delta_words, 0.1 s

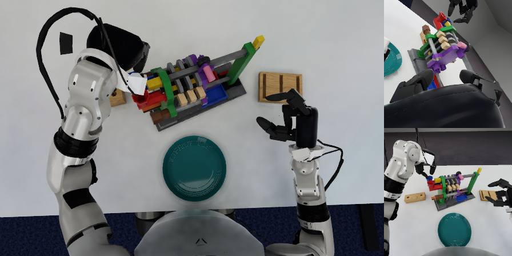R 167 509 148, -88 20 42, 19 -68 71, 44, tips -14 54 126, -15 107 124, -48 41 56. L -117 458 204, -4 100 -4, 50 6 86, 21, tips 8 62 123, 9 91 129, 47 35 55. Camera 692, 1 98 20, 100 -1 0

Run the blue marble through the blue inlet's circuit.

R right 0 open 6t500500500i500500500 L up 2 tipaway 0 open 8t500500500i500500500
